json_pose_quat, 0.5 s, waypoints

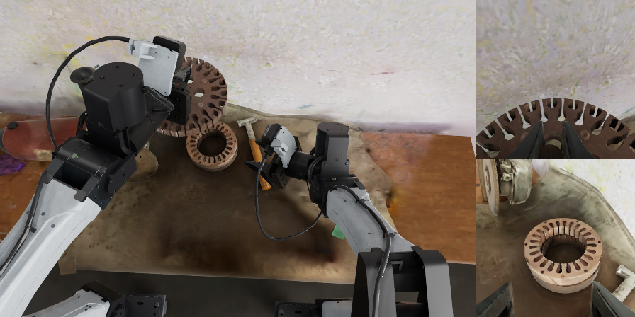R 343 -64 143, 38 85 -37, 91 -40 2, 55. L 398 76 353, 90 -29 -33, -32 -95 -3, 15. Camera 40 -41 822, 39 2 -92, 5 -100 0
{"right": {"position": [0.343, -0.064, 0.143], "rotation": [0.300, -0.692, -0.456, -0.472], "gripper": 0.055}, "left": {"position": [0.398, 0.076, 0.353], "rotation": [0.080, 0.801, -0.142, 0.575], "gripper": 0.015}}

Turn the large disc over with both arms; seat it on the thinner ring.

{"right": {"position": [0.333, -0.123, 0.149], "rotation": [0.312, -0.696, -0.439, -0.475]}, "left": {"position": [0.414, 0.043, 0.294], "rotation": [0.112, 0.775, -0.187, 0.593], "gripper": 0.000}}
